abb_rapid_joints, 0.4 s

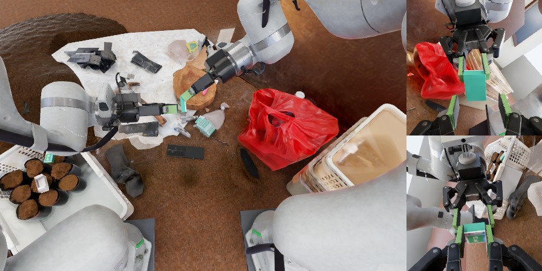R joints -27 27 32 -122 51 99 -78, 416 17 370, -46 84 -27, 50 0 -86, 33. L joints 36 22 -23 -145 -74 95 110, 384 52 355, 1 -100 -1, -58 -1 81, 62. Camera 69 15 883, 38 -7 -92, -8 -100 5
T_ROB_R: MoveAbsJ [-26.7,26.9,31.8,-122.3,50.6,98.6,-78.3], vmax, fine, tool0;
T_ROB_R: g_MoveTo 33.1;
T_ROB_L: MoveAbsJ [36.2,22.3,-23.5,-144.7,-73.7,95.2,109.9], vmax, fine, tool0;
T_ROB_L: g_MoveTo 61.6;

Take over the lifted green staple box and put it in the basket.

T_ROB_R: MoveAbsJ [-26.7,27.0,31.6,-122.3,50.6,98.6,-78.3], vmax, fine, tool0;
T_ROB_R: g_MoveTo 0.0;
T_ROB_L: MoveAbsJ [36.3,23.5,-23.3,-143.5,-72.6,95.0,108.6], vmax, fine, tool0;
T_ROB_L: g_MoveTo 61.9;
